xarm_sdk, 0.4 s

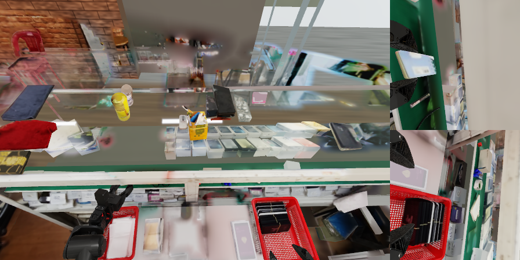R 266 -336 240, 78 21 -59, 26 -97 0, 92. L 548 378 174, 92 -16 -35, -17 -98 0, 44. Camera 145 4 1130, 62 2 -78, 3 -100 0
right.set_servo_cartesian([265.6, -335.7, 240.2, -179.8, -53.7, 14.7])
right.set_gripper_position(850)
left.set_servo_cartesian([547.9, 378.5, 173.8, -179.9, -69.4, -10.1])
left.set_gripper_position(406)

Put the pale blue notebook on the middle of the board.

left.set_servo_cartesian([547.4, 379.2, 178.0, -179.3, -69.9, -10.5])
left.set_gripper_position(331)
